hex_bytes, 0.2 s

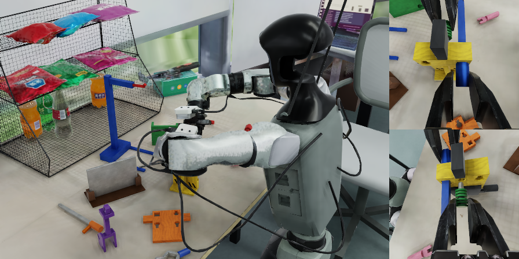R -7 614 990, -11 72 -68, -91 19 36, 15. L -14 616 906, 25 72 65, 93 0 -36, 17. Camera 710, 0 49 87, 100 0 0

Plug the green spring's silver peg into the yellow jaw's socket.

7FD7FC7FE800800800FFF800800800800800800FFF
